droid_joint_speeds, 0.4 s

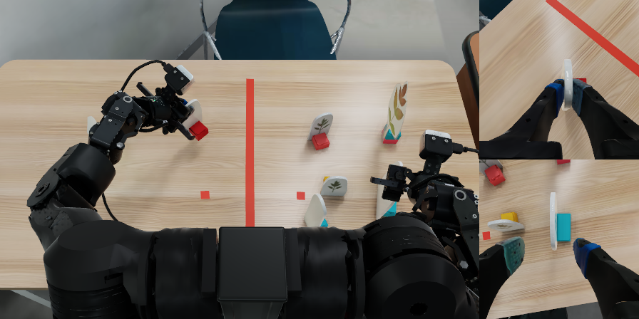R joints -34 46 20 119 52 -19 -51, 239 -301 189, 58 -9 -81, -20 -98 -3, 45. L joints -45 -31 54 51 -38 -30 22, 436 117 139, 52 -49 -70, -73 -68 -8, 5. Camera -105 11 940, 46 0 -89, -1 -100 0

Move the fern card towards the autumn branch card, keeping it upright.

[0.00, 0.00, 0.00, 0.00, 0.00, 0.00, 0.00, 0.50, 0.27, 0.23, -0.04, 0.69, -0.04, 1.22, 0.53, 1.00]
